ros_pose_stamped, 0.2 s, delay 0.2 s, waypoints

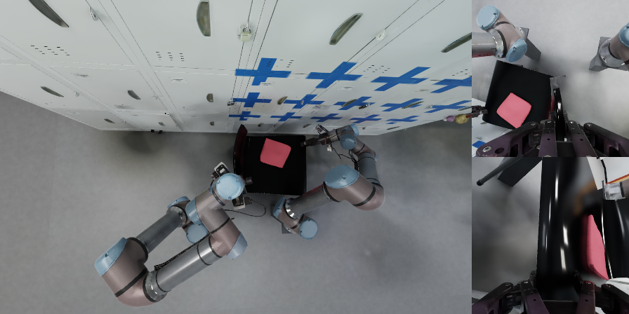R 494 -373 31, -19 74 -65, 0 66 75, 58. L 266 108 423, 0 -18 -98, -21 96 -18, 14. Camera 301 202 1327, 9 -9 -99, -1 -100 9
right_pose: {position: {x: 0.4945, y: -0.3727, z: 0.0314}, orientation: {x: 0.037, y: -0.908, z: -0.408, w: 0.086}}
right_gripper: {position: 0.0577}
left_pose: {position: {x: 0.2661, y: 0.1080, z: 0.4230}, orientation: {x: 0.103, y: -0.990, z: 0.092, w: 0.010}}
left_gripper: {position: 0.0136}

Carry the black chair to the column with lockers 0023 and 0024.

right_pose: {position: {x: 0.4925, y: -0.3334, z: 0.0322}, orientation: {x: 0.036, y: -0.907, z: -0.411, w: 0.087}}
right_gripper: {position: 0.0479}
left_pose: {position: {x: 0.2646, y: 0.1433, z: 0.4240}, orientation: {x: 0.124, y: -0.988, z: 0.096, w: 0.009}}
left_gripper: {position: 0.0001}
